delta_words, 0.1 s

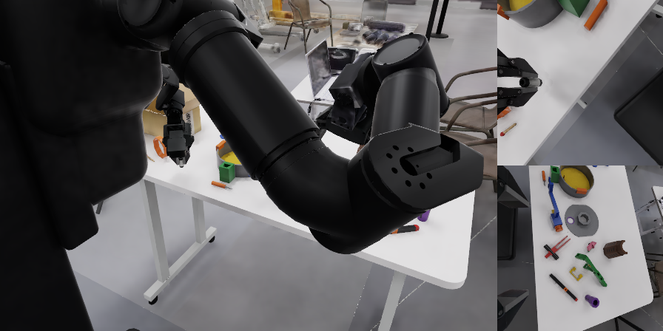R 201 380 681, 12 88 46, 82 18 -55, 107. L -212 579 988, -5 96 26, -99 0 -15, 15. Camera 631, 0 52 85, 100 1 0

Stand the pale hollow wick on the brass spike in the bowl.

R right 0 L right 1 up 2 away 2 tipaway 0 close 15
